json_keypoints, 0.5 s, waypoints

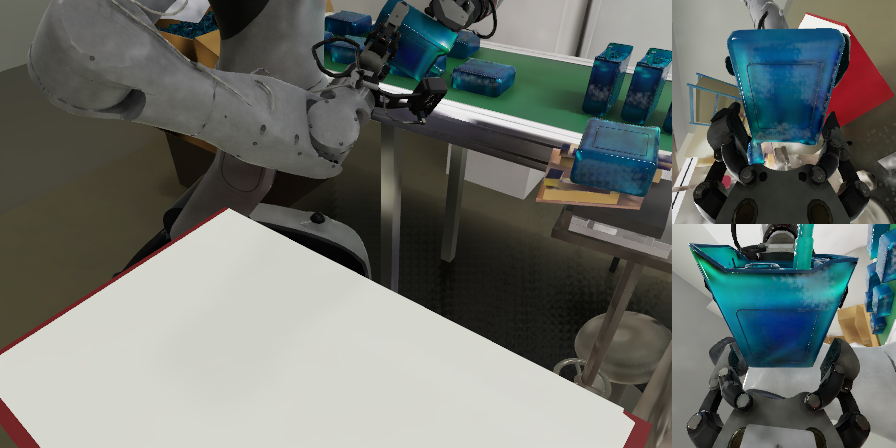R 232 -100 237, 17 92 35, -43 38 -82, 119. L 285 -95 212, -33 -92 -22, -45 36 -82, 104. Camera 437 -924 501, -29 74 -61, 94 33 -5
{"right": {"points": [211.7, -210.4, 195.6, 261.9, -126.2, 293.8, 201.5, -72.9, 180.2]}, "left": {"points": [325.4, 15.0, 238.3, 257.6, -72.7, 161.4, 313.0, -117.2, 262.4]}}

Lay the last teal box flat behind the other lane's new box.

{"right": {"points": [195.5, -286.0, 178.7, 246.0, -202.1, 277.3, 184.9, -148.3, 162.7]}, "left": {"points": [322.1, 112.7, 247.0, 280.2, 10.0, 185.4, 337.2, -13.2, 240.6]}}
